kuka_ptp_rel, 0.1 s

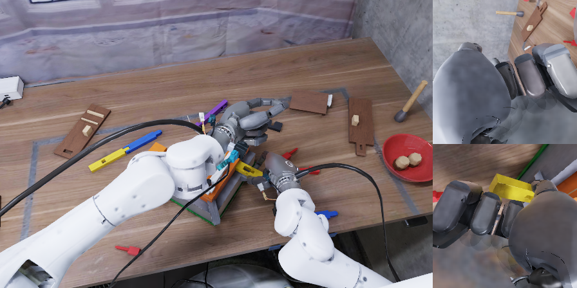R joints -61 -25 -41 -132 -44 -81 6, 473 -108 73, 35 36 -86, -67 74 4, 24, tips -30 -141 247, -30 -175 249, -8 -135 151, 11 -139 143, 32 -146 135. L joints 15 40 61 -122 -82 26 37, 504 -163 306, 5 -100 6, 69 -1 -72, 26, tips -21 150 239, -20 183 240, 0 141 147, 18 145 139, 35 150 128. Camera 48 86 883, 55 -12 -83, -21 -98 0

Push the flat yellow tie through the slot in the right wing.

R: PTP_REL {A1 -0.32, A2 1.48, A3 0.28, A4 1.00, A5 -4.02, A6 0.82, A7 3.21}
R: GRIP(0.0)
L: GRIP(24.7)
